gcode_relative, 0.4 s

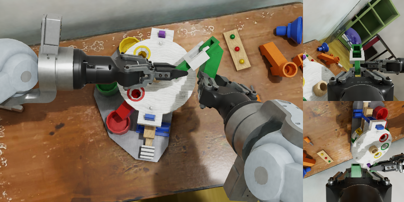R 503 -95 229, 62 19 -76, 8 95 30, 25. L 509 -47 236, 4 -98 -21, -61 -19 77, 14. Camera 308 -7 864, 23 2 -97, 0 -100 -2

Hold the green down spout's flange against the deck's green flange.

T1 G91 G1 X-6.8 Y8.1 Z-3.2 A0.0 B0.0 C0.0 S0.0
T2 G91 G1 X0.0 Y0.0 Z0.0 A0.0 B0.0 C0.0 S0.0
